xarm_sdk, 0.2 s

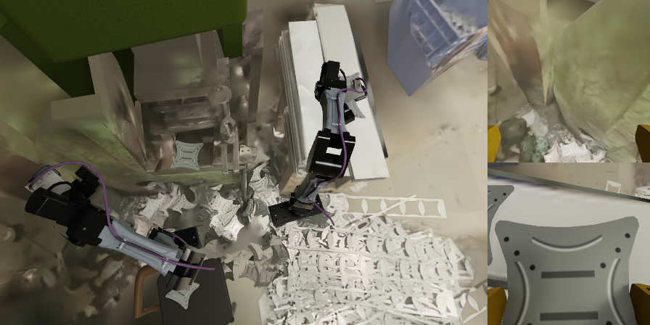R 300 -510 863, -5 -68 -73, -100 1 6, 83. L 211 433 1016, 73 45 -50, 52 -85 -1, 93. Camera -92 -11 1748, 30 -8 -95, -26 -97 0
right.set_servo_cartesian([300.3, -510.1, 863.1, 175.2, -42.6, -87.1])
right.set_gripper_position(759)
left.set_servo_cartesian([210.9, 432.9, 1015.9, -179.2, -59.7, 30.8])
left.set_gripper_position(850)

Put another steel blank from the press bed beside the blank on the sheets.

right.set_servo_cartesian([322.1, -571.6, 842.2, 185.8, -44.5, -102.1])
right.set_gripper_position(660)
left.set_servo_cartesian([211.0, 432.8, 1015.9, -179.2, -59.8, 30.8])
